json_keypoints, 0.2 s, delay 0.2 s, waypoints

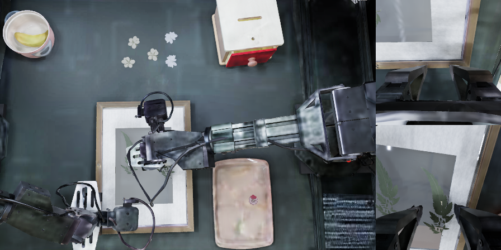R -45 -30 54, -1 -3 -100, 15 -99 3, 46. L -176 137 39, -1 -1 -100, -100 -1 1, 37. Camera -79 -55 810, 14 -4 -99, -1 -100 4
{"right": {"points": [-44.1, -27.2, 174.4, -50.3, 2.0, 53.6, -40.1, -62.8, 55.3]}, "left": {"points": [-174.6, 138.1, 158.7, -204.4, 136.4, 39.1, -147.6, 136.9, 38.4]}}

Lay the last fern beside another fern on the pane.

{"right": {"points": [-33.5, -9.7, 176.5, -36.1, 20.7, 56.3, -33.1, -41.5, 56.7]}, "left": {"points": [-174.1, 138.3, 155.6, -203.7, 137.7, 35.9, -147.2, 138.5, 35.3]}}
